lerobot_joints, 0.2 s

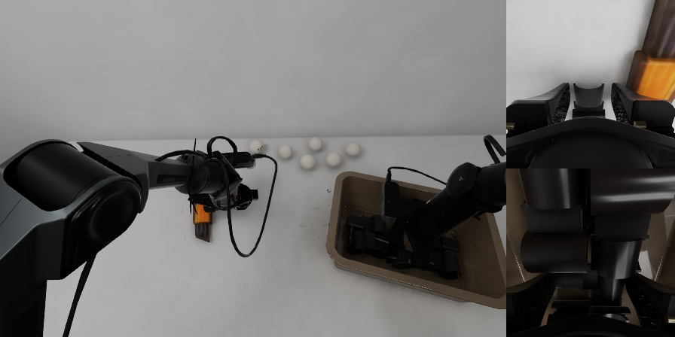R joints -2 108 -46 21 30 -93, 292 -268 17, 5 17 -98, -95 30 0, 80. L joints -29 126 -74 24 26 -56, 407 103 13, 37 3 -93, -7 100 0, 45. Camera 17 31 586, 66 1 -75, 0 -100 -2
{"right_j1.pos": -1.8, "right_j2.pos": 108.2, "right_j3.pos": -45.9, "right_j4.pos": 21.2, "right_j5.pos": 29.9, "right_j6.pos": -92.9, "right_grip.pos": 80, "left_j1.pos": -29.2, "left_j2.pos": 125.6, "left_j3.pos": -73.6, "left_j4.pos": 24.1, "left_j5.pos": 26.2, "left_j6.pos": -56.1, "left_grip.pos": 45}

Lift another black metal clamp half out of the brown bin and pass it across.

{"right_j1.pos": -2.0, "right_j2.pos": 106.9, "right_j3.pos": -46.1, "right_j4.pos": 20.2, "right_j5.pos": 31.5, "right_j6.pos": -92.0, "right_grip.pos": 70, "left_j1.pos": -29.2, "left_j2.pos": 124.5, "left_j3.pos": -73.0, "left_j4.pos": 23.9, "left_j5.pos": 25.9, "left_j6.pos": -55.7, "left_grip.pos": 52}
